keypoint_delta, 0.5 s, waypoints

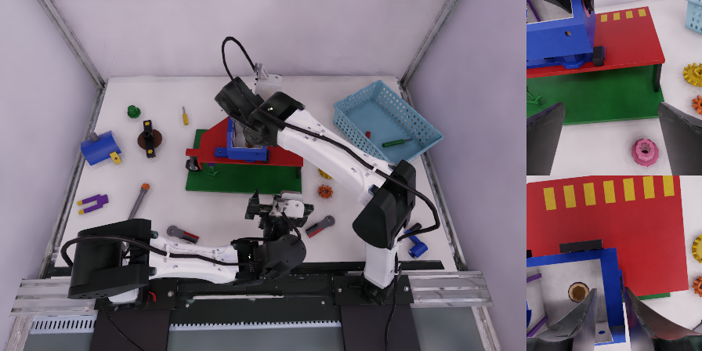R 8 623 448, 10 72 69, 99 -1 -13, 25. L 36 659 294, 5 3 100, 99 12 -6, 85. Camera 837, 1 88 47, 100 -1 0

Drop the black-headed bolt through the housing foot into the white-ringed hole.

R502495499503499500494500501 L500500500500500500500500500
